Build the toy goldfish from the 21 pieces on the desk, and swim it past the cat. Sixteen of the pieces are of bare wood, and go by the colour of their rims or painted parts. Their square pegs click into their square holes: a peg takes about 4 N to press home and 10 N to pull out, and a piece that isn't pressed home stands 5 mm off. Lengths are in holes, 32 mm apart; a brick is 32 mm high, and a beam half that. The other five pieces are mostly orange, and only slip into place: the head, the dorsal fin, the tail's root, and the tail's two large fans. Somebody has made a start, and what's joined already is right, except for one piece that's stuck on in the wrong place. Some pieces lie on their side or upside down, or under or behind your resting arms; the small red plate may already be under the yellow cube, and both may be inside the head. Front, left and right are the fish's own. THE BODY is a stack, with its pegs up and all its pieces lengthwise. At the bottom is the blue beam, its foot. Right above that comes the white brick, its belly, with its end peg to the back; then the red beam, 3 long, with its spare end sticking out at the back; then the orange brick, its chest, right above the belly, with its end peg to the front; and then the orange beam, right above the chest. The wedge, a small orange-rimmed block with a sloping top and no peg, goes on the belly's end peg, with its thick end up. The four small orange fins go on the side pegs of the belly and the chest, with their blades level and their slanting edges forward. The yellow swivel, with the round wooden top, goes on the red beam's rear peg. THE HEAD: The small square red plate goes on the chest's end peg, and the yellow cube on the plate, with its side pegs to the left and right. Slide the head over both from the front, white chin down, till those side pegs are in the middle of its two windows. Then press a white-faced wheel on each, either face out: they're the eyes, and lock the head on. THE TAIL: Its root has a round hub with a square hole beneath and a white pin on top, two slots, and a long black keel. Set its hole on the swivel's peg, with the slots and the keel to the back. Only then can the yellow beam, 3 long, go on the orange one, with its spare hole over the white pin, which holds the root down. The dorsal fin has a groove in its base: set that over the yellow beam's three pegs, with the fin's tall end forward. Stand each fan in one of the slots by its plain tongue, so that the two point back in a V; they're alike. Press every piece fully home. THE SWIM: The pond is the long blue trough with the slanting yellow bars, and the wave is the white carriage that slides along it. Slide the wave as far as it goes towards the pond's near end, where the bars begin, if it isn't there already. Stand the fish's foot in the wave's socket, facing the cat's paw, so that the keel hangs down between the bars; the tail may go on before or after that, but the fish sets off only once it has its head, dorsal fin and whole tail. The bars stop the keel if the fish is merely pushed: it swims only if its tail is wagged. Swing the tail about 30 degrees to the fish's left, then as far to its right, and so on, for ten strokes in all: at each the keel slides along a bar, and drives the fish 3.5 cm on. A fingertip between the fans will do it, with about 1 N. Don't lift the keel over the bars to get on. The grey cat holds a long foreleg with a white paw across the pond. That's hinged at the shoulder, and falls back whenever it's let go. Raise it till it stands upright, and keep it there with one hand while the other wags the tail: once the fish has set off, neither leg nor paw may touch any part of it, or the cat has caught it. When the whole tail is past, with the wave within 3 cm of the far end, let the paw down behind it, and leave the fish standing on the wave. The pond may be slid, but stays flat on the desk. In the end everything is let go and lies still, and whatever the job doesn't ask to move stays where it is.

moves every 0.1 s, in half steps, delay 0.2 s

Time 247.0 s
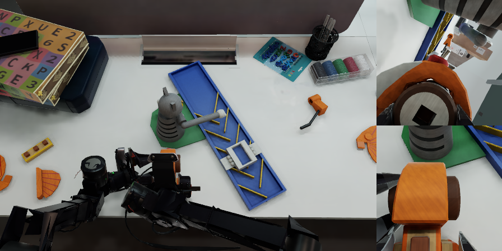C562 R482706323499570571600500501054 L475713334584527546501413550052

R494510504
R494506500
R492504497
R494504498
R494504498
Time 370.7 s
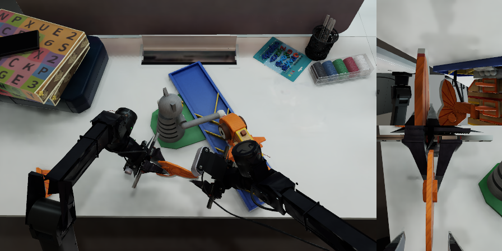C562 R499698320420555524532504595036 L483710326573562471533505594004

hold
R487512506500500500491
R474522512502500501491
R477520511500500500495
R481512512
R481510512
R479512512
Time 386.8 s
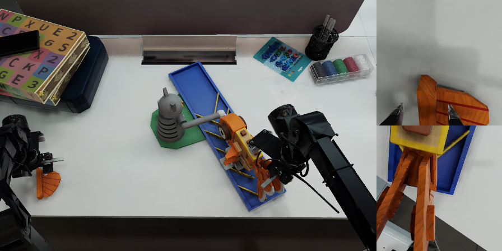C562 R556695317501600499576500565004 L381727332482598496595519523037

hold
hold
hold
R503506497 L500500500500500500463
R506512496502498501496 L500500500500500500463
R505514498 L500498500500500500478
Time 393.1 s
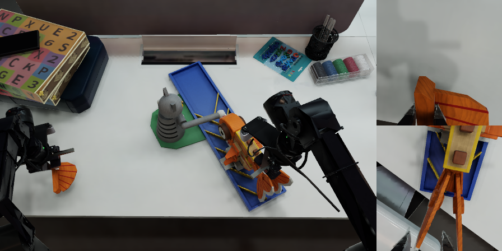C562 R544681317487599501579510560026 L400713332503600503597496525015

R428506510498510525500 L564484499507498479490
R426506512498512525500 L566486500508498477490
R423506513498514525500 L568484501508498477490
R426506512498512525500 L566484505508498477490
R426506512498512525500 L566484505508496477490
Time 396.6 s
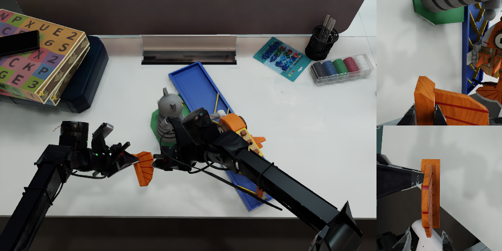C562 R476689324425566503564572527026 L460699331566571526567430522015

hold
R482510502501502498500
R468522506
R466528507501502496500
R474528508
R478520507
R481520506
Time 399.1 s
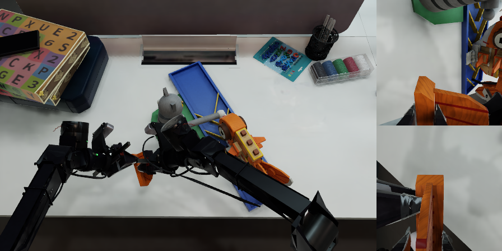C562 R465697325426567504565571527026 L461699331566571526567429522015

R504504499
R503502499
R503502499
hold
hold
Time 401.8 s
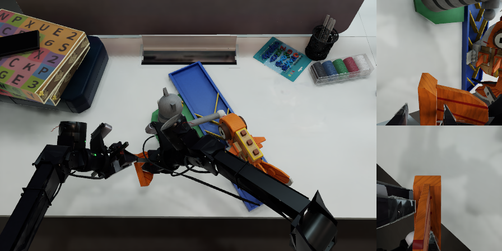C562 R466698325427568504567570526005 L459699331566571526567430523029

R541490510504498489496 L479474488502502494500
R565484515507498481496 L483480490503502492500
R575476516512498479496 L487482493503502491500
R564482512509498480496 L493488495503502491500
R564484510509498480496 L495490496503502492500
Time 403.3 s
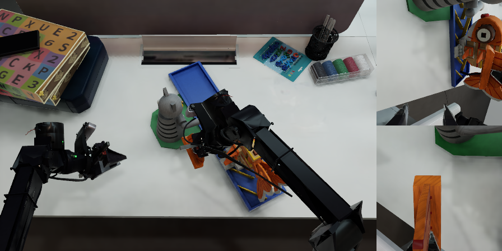C562 R501690334453587513584539538005 L453691328572564528561423520029

R556486503504498482496
R555486501504498482496
R565484502506496479496
R584480509509498476496
R558486504506498483496
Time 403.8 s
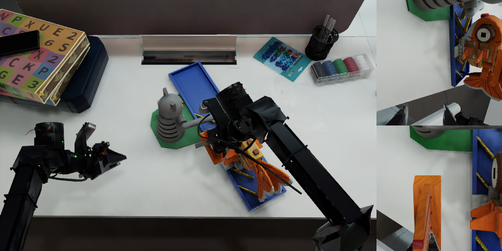C562 R514686336465592516587526542005 L453691328572564527560423520029

R552486502504498482496
R552486502504498482496
R558486504505498480496
R552488502504498482496
R540488500503498486496
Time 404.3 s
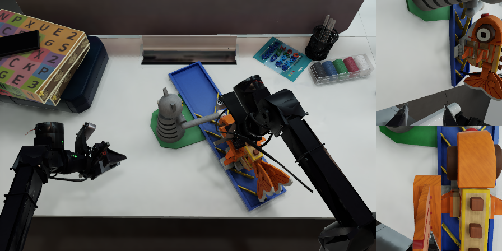C562 R526683338475595520589514544005 L453691328572564527560423520029

R534496499501500490496
R528502499501500490496
R524506498501500492496
R522506499503500492496
R523504502503502492496
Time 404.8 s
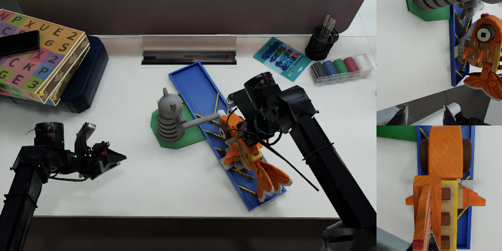C562 R534682340483596522589505545005 L453691328572564527560423520029

R523504502503502492496
R519504500502500494496
R513500498
R509498499
R507498498
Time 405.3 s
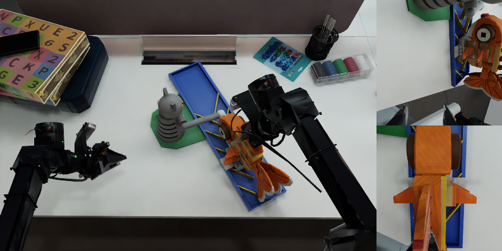C562 R538684340486596523589502546005 L453691328572564527560423520029

R507498498
R507498498
R505498498
R503498497
R503500497
hold
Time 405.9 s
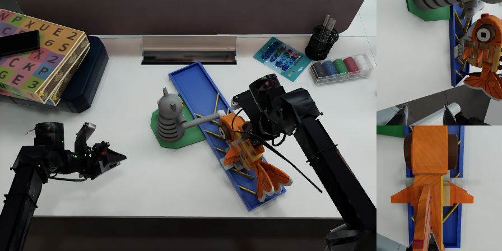C562 R538684340487596524589501546005 L453691328572564527560423520029

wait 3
R500506500
R498510499
R497512501
R497510503504500501496
R497506503
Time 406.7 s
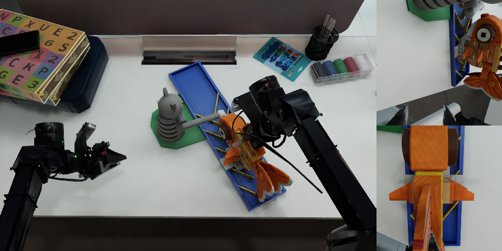C562 R539685340488597523589500546005 L453691328572564527560423520029

R497500503
R497498503
R497498503
R497500503
R497500503
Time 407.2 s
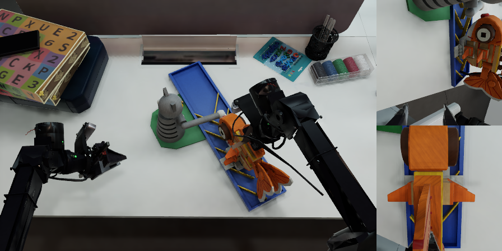C562 R539686340488596524589500546005 L453691328572564527560423520029

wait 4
R499502502
R499504504
R499504504
R499506502
R496508499
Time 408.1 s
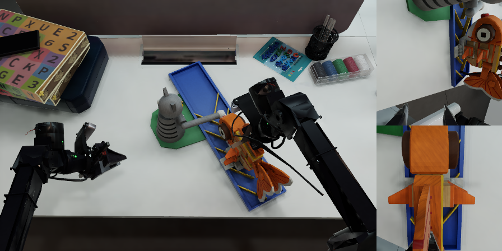C562 R538686340487596525589500546005 L453691328572564527560423520029

R495508496
R501504498
R508502503
R504500499
R499500496
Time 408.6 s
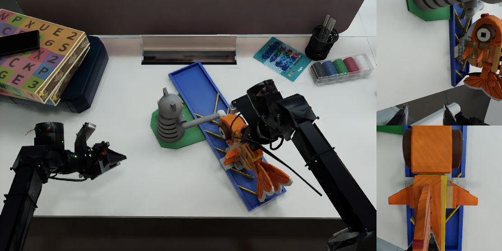C562 R538687340487596525589500546005 L453691328572564527560423520029

R499500496
R503500497
R503500499
R501500503
R499504502
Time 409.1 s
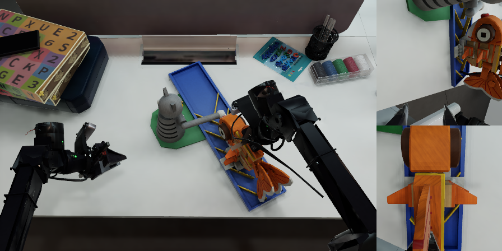C562 R538688339487596525589500546005 L453691328572564527560423520029

R499506504
R499506504
R499504502
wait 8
R503502497
R505506491
R505510491
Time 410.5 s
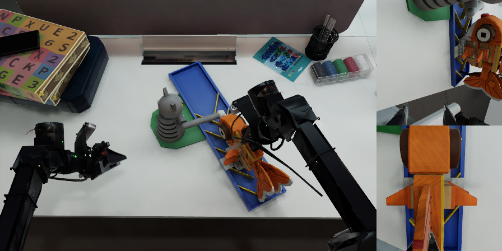C562 R538688340487596525589500546005 L453691328572564527560423520029

R505510493
R503506497
R501502498
hold
hold
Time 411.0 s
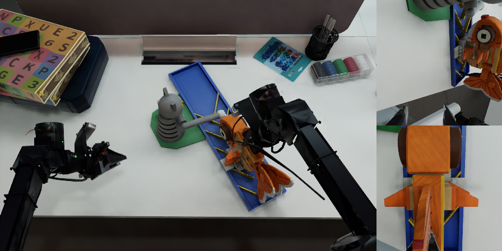C562 R539690339487596525589500546005 L453691328572564527560423520029

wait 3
R501502498498502499514 L500500500500500500471
R501502498498502499514 L500500500500500500471
R501500498500500500511 L500500500500500500485
R500496500
R500496500
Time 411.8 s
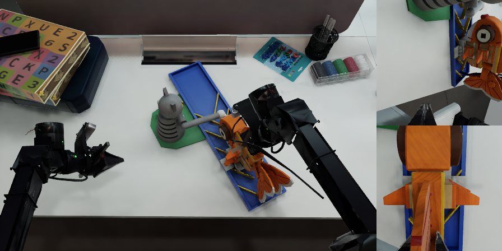C562 R539690339487596524589500546017 L453691328572564527560423520000

R499494502
R499496502
R503478499 L509500503502496501500
R505458493 L517500506504494501500
R508438484 L522500514507490505500
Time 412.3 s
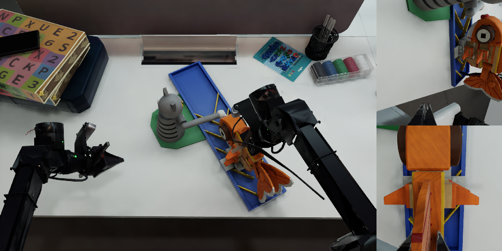C562 R539690339487596525589500546018 L453691328572564527560423520000

R513434475 L521502518509486505500
R511450476 L514502515507488505500
R512456472494508500500 L522502523510484508500
R515452469491516501500 L535506527514480509500
R515470471490526505500 L543504534517474510500
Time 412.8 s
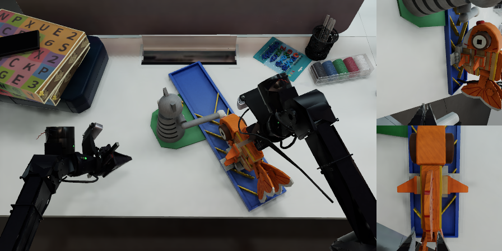C562 R541675336486595527589500545018 L459691330569563535561423519000

R511498474488534509500 L541502540517472510500
R509514480488540510500 L540502544520470509500
R508510484490542511500 L540504544520470509500
R505508487492540512500 L541506546521470507500
R505508485492540512500 L542508549521470507500
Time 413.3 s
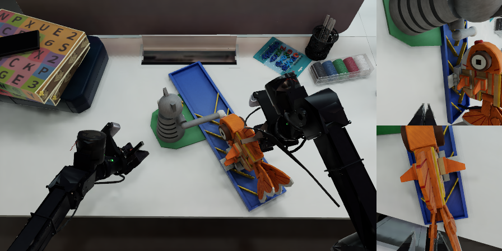C562 R543671331488596524597507523018 L470694335557564552564426520000

R505508485491540514500 L541508546521470506500
R505510487491542514500 L542506543522470504500
R505512487492542512500 L543508539523470502500
R503512486492540512500 L543510534523468502500
R505510487492540512500 L542512530523468502500
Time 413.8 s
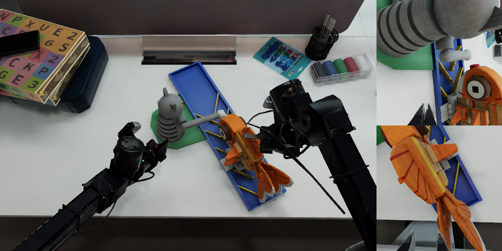C562 R545673327487597521598515491018 L482698342543558569565427521000

R505510487492540512500 L541514527523468500500
R505510487492542512500 L541520527525470501500
R505510485492542512500 L541522527525470501500
R505512485492540512500 L541524527525470502500
R505512487492540512500 L541524527523470502500
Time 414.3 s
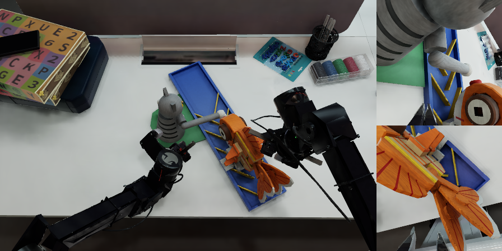C562 R546675324486597520589521460018 L494706347526549584565427522000

R505512487492540512500 L537524528523470502500
R505510487492540512500 L533522527521472501500
R503506492495526509500 L517508517515480499500
R502506494495524507500 L504500525509486499500
R503508492495524507500 L497500533507488498500
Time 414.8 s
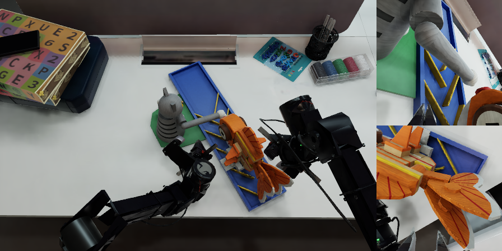C562 R548678321484597519571524434018 L505714352509537592564427523000

R503508491494524506500 L494506534506490500500
R502506494496516505500 L494504521504494499500
R501508492493522508500 L496496511504494499500
R504508489492530510500 L498492506504496499500
R503506491494524506500 L497494503
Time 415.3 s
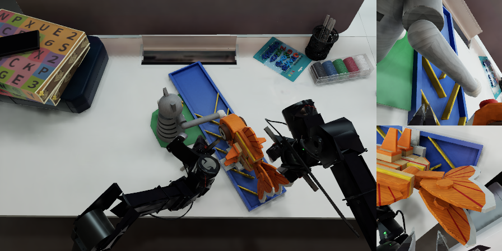C562 R549679319483597519559525423018 L506716357506535594563426524000

R503508492495524507500 L495494502
R503510491493528508500 L495496502
R503508491494524506500 L495498502
R501508492494522506500
R503508491495524509500
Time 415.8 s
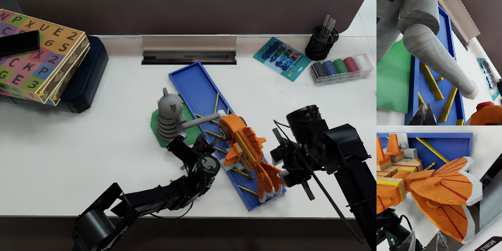C562 R550680317482597518540524412018 L505716357505534594563426523000

R502506494496518505500
R499502497497508503500
hold
hold
hold
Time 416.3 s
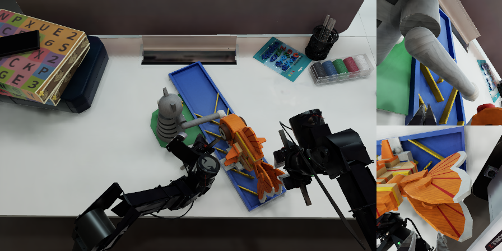C562 R551681316480596518528523407018 L505715358504533594563426523000

R494506500498500499482 L499502515
R489508502500500500482 L496506530
R493506502500500500494 L496512541
R499504502 L502514543
L507514541
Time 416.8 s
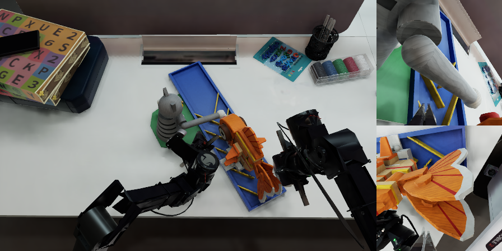C562 R549682316480596518528523407000 L505716360503533594563426524000

L507512541
L508498526
L508488513501502496500
L515482505503502492500
L522478504504502489500
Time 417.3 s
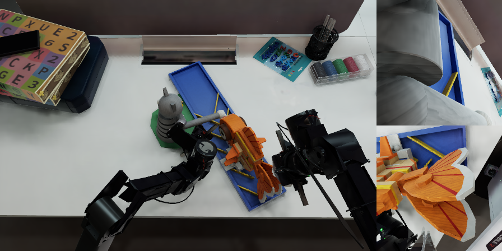C562 R549682316480596518528523407000 L505719370503533594562426524000

L527466508506500483500
L526458509509500480500
L524450509511498476500
L520442509512498472500
L514430507515496471500
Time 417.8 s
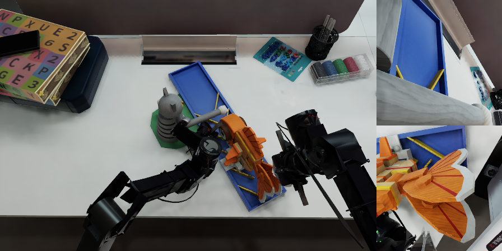C562 R549682316480596518528523407000 L509715370506530595557421522000

L509422505515496469500
R500504500 L499410502518496468500
R500510500 L491406501518494468500
R499514502 L479410499515494469500
R499516502 L469416497515494469500
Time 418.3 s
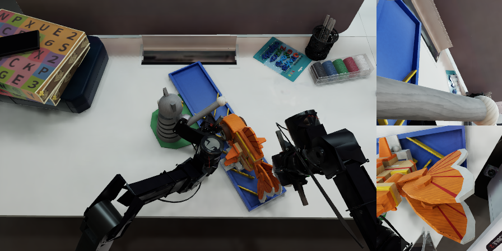C562 R549683316480597517528522407000 L512704371509522597542411516000

R499516502 L462426495515494471500
R500516500 L460436494513494475500
R500508500 L467450499510494483500
R499508502 L468458499510494484500
R499508502 L468464499507494486500
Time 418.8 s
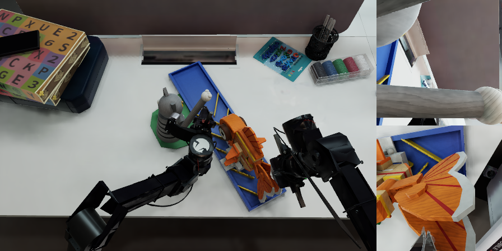C562 R549688316481597517528522407000 L508691368511513599526404510000

R500508500 L468468499507494486500
R500506500 L470470500507494487500
R500504500 L473474499507494487500
R500504500 L475474499506494489500
R500502500 L477478500505494491500
